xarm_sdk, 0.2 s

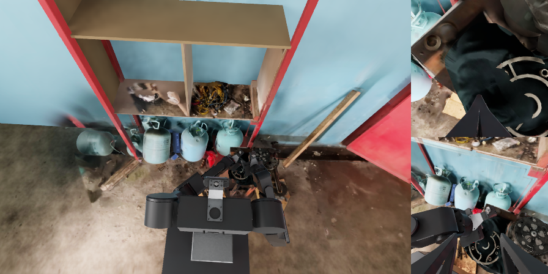R 343 -179 282, 75 33 -57, 40 -92 0, 51. L 423 -149 44, 37 -39 -84, -73 -69 -1, 0. Camera -143 40 1389, 49 1 -87, 6 -100 2
right.set_servo_cartesian([342.9, -179.3, 282.4, 180.0, -55.3, 23.8])
right.set_gripper_position(432)
left.set_servo_cartesian([423.2, -148.9, 44.1, -179.5, -32.6, -46.8])
left.set_gripper_position(0)

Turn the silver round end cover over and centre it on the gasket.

right.set_servo_cartesian([342.9, -179.4, 282.4, 180.0, -55.2, 23.8])
right.set_gripper_position(427)
left.set_servo_cartesian([414.7, -143.9, 29.1, -180.2, -30.5, -46.1])
